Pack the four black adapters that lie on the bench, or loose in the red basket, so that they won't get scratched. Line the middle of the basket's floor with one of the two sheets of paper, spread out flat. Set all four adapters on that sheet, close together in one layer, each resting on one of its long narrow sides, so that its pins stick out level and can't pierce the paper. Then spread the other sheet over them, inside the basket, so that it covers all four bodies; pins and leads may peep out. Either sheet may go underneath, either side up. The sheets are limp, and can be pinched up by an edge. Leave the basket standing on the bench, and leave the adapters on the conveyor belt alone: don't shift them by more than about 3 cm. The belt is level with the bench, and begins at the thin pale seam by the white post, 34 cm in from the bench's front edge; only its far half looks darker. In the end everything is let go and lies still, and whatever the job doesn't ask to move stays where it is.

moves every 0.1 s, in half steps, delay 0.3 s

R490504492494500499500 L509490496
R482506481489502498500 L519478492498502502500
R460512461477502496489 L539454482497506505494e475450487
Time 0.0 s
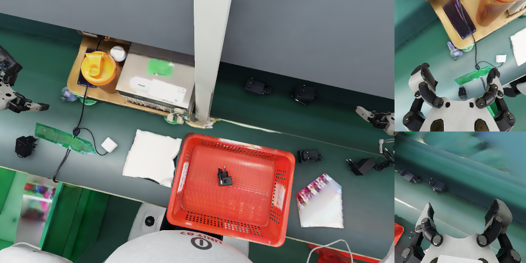C580 R632683306484558580598499520121e609655184 L383679312538582542573501432120e372638209

R444518444468502494489 L554434475495510505494e469434488
R420522426457502490479 L578432460492514510489
R405530413447504490485 L595440453490514512492
R396528406446502492482 L616462447490518512487e484452501
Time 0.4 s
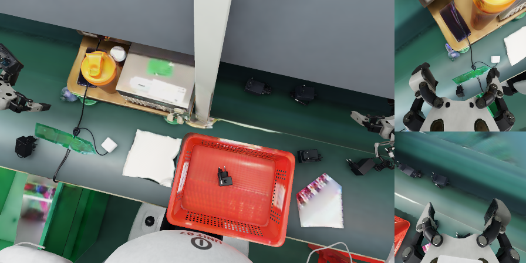C580 R625685299488570570599500517111e610654181 L390670309538583540571501430116e370632208

R398526406446502492489e523468512 L624486445491520514491e483444509
R411528420452502493492e534448520 L627510439489520514485
R428532433458500492500 L629518438491520514490
R457540457473500495500 L627532439491520514486
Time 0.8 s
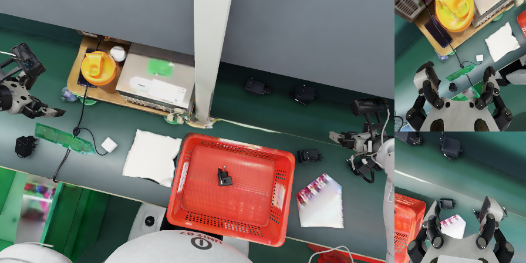C580 R606692279494592538599501512089e612650180 L411662300534589530564501423101e366623209

R480542480487500496500 L625542439491520514491
R492532491e509480504 L620548438491520514486
R493522493e515472503 L618550436491520514491
R507508496 L616552437489520516486
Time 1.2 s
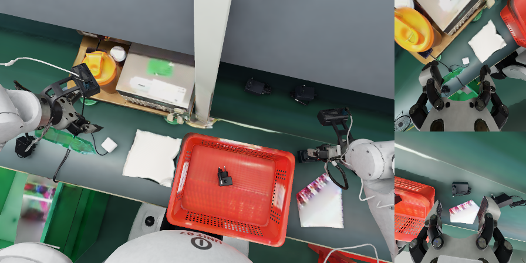C580 R596699270498598519599500511087e617643183 L437667289529593521555501416085e367609220

R502504500 L612554437489520518491
L612554437491522518486e633426647
Re511474506 L614552437493522516491e647468634
Re514470508 L621552440493520516489
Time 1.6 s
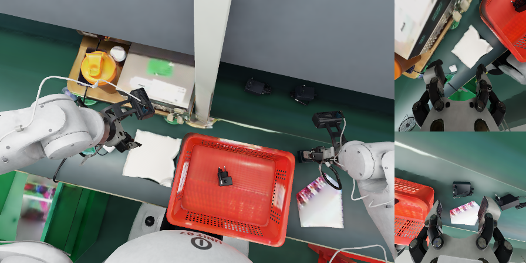C580 R595702269498598518599500511087e619640183 L461676278522597512545501411069e379588244

R508498498 L621550442493518516493
L621550444494518513495
L621550444494518513500
Re509476506 L621548444494518513500
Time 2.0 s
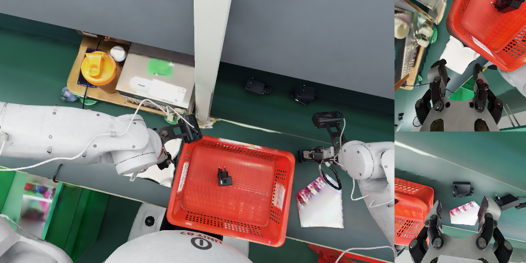C580 R596702269498598518599500511087e620637184 L484686266512599505533501406055e409582267

Re509474506 L624548445497518515500
R506498499 L613544451496516513500
L601540454496514511500
L573528467498508509500e600514470
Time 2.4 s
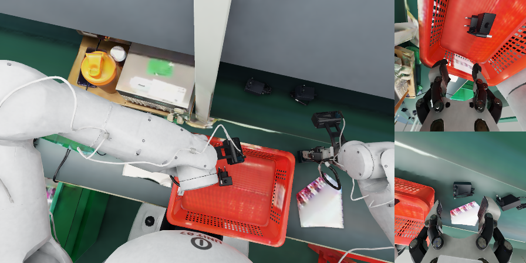C580 R595702269498598518599500511087e620636184 L508696255502600501521501402054e442589275

L552520475499506506500e576502471
Re505480507 L530512496
Re507480507 L518508497
L506504499
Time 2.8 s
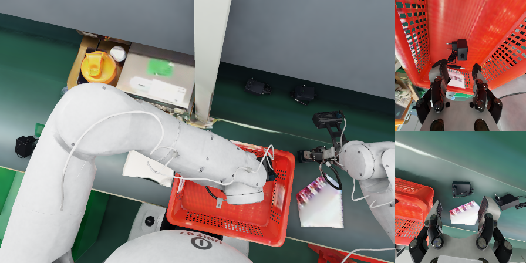C580 R595702269498598518599500511087e621634184 L523702248496600499513500401054e463594272

hold
hold
hold
hold
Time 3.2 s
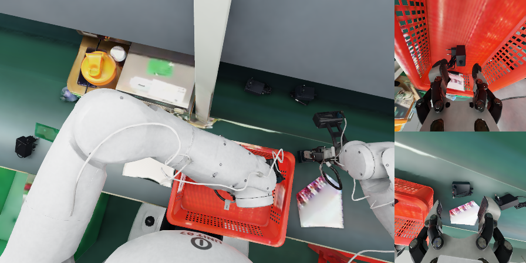C580 R596702269498598518599500511087e622632184 L525702247495600500513500401054e467594270

hold
hold
hold
hold
